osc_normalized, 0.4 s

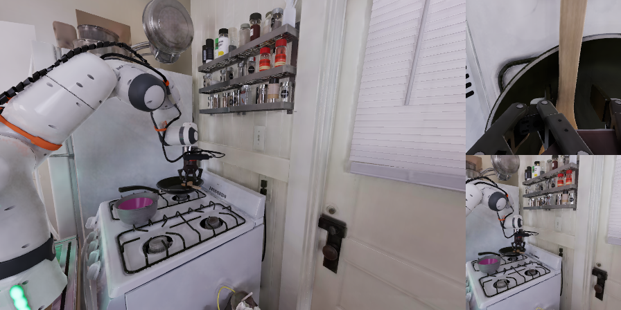R 567 294 96, -8 -16 -98, -98 20 5, 46. Camera 151 -570 442, 63 76 -18, 77 -64 3

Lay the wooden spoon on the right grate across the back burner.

[0.001, 0.001, 0.007, 0.005, 0.006, 0.000, -0.05]
